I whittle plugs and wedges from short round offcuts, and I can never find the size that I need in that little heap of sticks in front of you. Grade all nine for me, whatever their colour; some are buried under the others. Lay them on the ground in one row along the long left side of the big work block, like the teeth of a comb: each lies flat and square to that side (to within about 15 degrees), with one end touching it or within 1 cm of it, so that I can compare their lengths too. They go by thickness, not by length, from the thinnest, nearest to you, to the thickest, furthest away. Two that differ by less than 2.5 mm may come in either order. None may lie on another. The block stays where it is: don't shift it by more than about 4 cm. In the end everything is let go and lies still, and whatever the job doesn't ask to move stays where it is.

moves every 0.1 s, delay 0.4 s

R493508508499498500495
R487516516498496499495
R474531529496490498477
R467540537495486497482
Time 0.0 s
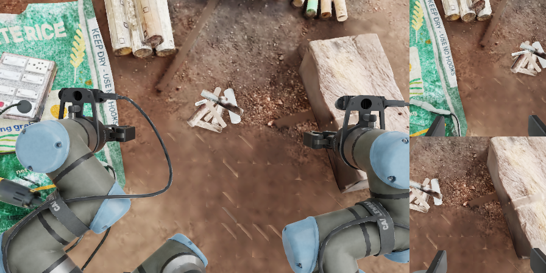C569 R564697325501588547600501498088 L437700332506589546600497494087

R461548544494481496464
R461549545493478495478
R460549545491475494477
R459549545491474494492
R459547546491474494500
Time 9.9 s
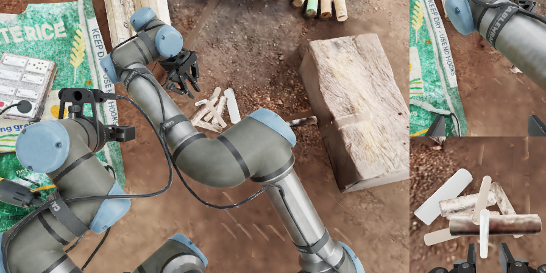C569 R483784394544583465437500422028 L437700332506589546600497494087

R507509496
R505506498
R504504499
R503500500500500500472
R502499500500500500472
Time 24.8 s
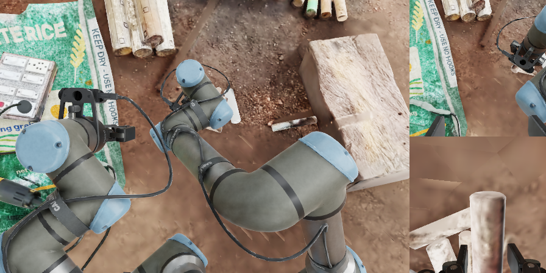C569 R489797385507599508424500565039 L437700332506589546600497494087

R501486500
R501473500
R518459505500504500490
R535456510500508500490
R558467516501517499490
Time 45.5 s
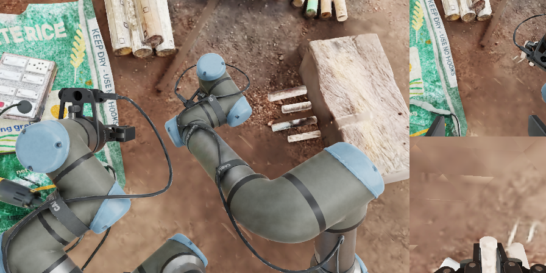C569 R501789378501600501428500570018 L437700332506589546600497494087

R569498459500523501490
R569499459500522500490
R568499460500521500490
R567504462500516500490
R566508464500513501490
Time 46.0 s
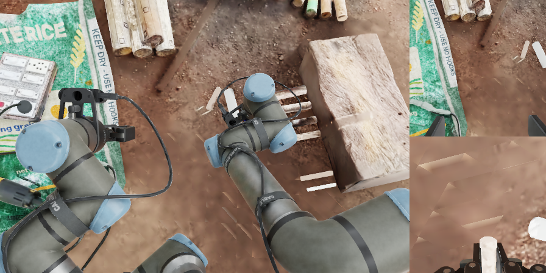C569 R532785359501600500455500589018 L437700332506589546600497494087

R555518473500506501490
R544524481
R528530493
R519530498
R510524502
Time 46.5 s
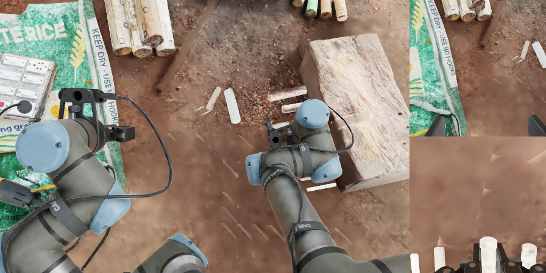C569 R563787341500600500481500598018 L437700332506589546600497494087

R508519501
R506512500
R506509500
R503504500
R502502500
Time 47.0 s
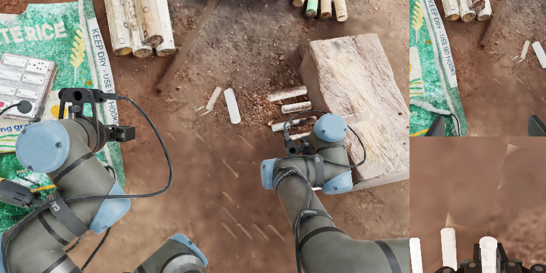C569 R573799338500600500482500598018 L437700332506589546600497494087

hold
hold
R500500500500500499514
R500499500500500499512
R498487500500500500512
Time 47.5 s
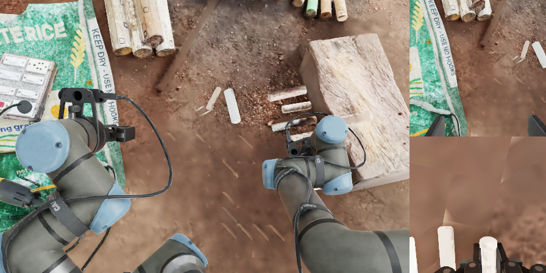C569 R575802338500600500482500598018 L437700332506589546600497494087

R495475499500500500505
R481461508
R469455515501498500500
R454463530501492499500
R446476537502486498500
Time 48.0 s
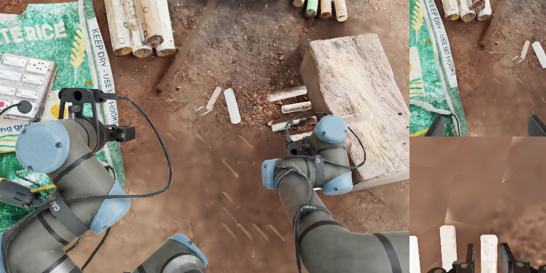C569 R575799338500600500482500598030 L437700332506589546600497494087

R440489545502480497506
R440493545502478497506
R440497546502475497507
R440498545503474496500
R440499546503472496500
